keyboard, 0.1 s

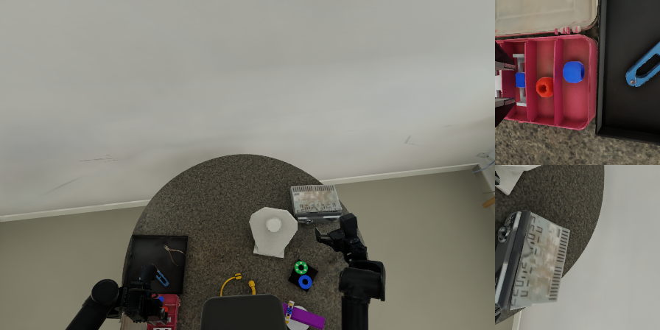R 307 1217 427, -25 58 77, 95 0 31, 107. L -293 1319 112, 18 96 -21, 98 -17 4, 29. Camera 1388, 1 88 48, 100 -1 0

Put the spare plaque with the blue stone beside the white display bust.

L> f2 x1
